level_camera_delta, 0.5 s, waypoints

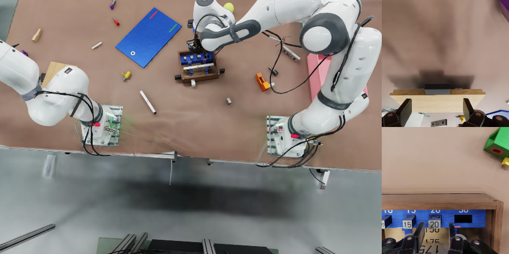R 59 962 636, -1 100 -3, 99 1 14, 35. L -882 949 522, 69 71 -14, 19 0 98, 73. Camera 1035, 0 98 22, 100 0 0

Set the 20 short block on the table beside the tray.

R494521502500499500499 L500500500500500500501
